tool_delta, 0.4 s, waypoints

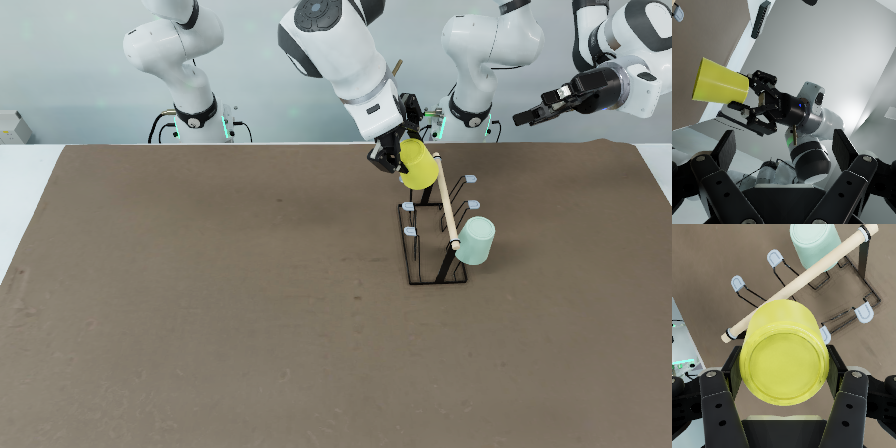R 148 597 598, 50 86 10, -47 37 -80, 62. L 343 505 618, -93 5 -35, 12 -89 -45, 87. Camera 880, 1 81 59, 100 -1 0

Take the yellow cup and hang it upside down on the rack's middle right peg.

R513510536459472499460 L497500501502500498501
